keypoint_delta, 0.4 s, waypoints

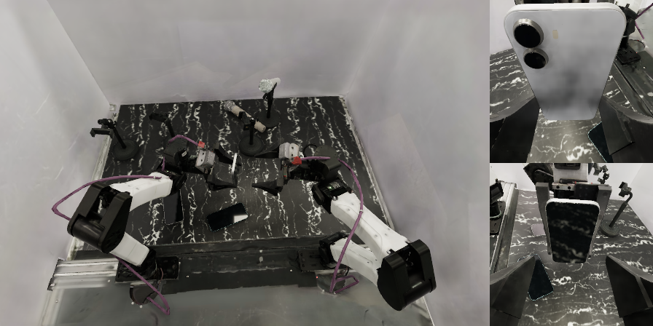R 39 661 390, -99 1 11, 11 -19 98, 90. L -30 722 411, 99 1 -17, -17 17 -97, 71. Camera 928, 0 85 53, 100 0 0

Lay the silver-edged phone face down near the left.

R485502511492481528519517528 L470491495508511545493526467
